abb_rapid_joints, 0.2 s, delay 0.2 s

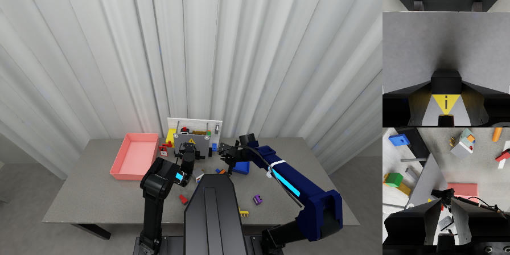R joints 16 84 66 -35 -22 -50, 351 -82 297, 40 55 -73, -90 38 -21, 14. L joints -26 114 45 54 -18 -5, 472 81 221, 96 -11 -25, 11 99 -1, 40. Camera -105 74 996, 70 1 -72, -1 -100 -1
T_ROB_R: MoveAbsJ [15.5,84.2,65.9,-34.8,-22.1,-49.8], vmax, fine, tool0;
T_ROB_R: g_MoveTo 14.3;
T_ROB_L: MoveAbsJ [-26.4,113.6,45.3,54.2,-18.4,-5.2], vmax, fine, tool0;
T_ROB_L: g_MoveTo 40.0;

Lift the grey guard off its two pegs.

T_ROB_R: g_MoveTo 15.2;
T_ROB_L: MoveAbsJ [-26.2,113.0,44.7,54.5,-18.1,-5.1], vmax, fine, tool0;
T_ROB_L: g_MoveTo 0.0;
